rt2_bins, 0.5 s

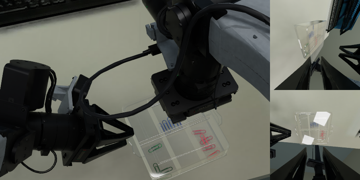R 274 -79 145, 1 1 -100, 40 -92 0, 43. L 258 23 78, 15 -87 -48, 21 -44 87, 26. Camera 2 -7 707, 48 1 -88, 2 -100 -1

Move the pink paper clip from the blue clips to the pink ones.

0 128 128 128 128 128 128 142 121 150 150 134 134 120 138
